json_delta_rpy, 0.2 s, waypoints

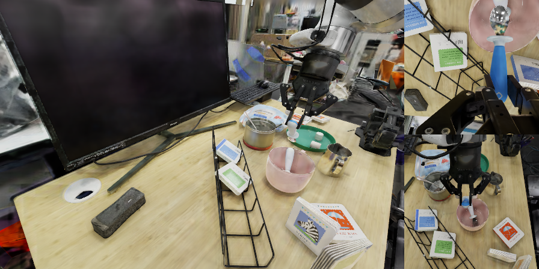R 494 34 209, -1 42 -91, -100 -9 -3, 23. Camera 372 522 439, 57 -63 -53, -73 -68 3

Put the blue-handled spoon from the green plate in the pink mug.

{"arm": {"position": {"x": -1.9, "y": 20.1, "z": -6.5}, "rotation": {"roll": 3.2, "pitch": 0.0, "yaw": 2.1}, "grip": 0.00}}
